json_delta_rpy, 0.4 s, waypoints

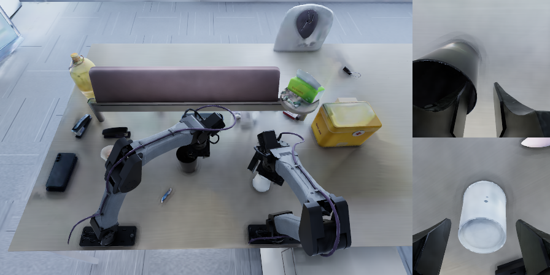R 212 -289 74, 31 -18 -93, -53 -85 -1, 87. L 297 -24 93, 35 2 -94, -1 -100 -3, 31. Camera -177 -48 954, 55 -1 -84, -1 -100 0

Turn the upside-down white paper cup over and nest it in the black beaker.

{"right": {"position": {"x": -0.6, "y": 0.5, "z": -3.7}, "rotation": {"roll": 0.2, "pitch": 0.9, "yaw": 1.3}}, "left": {"position": {"x": 0.0, "y": 0.0, "z": 52.0}, "rotation": {"roll": 0.2, "pitch": 0.1, "yaw": 0.0}, "grip": 0.37}}
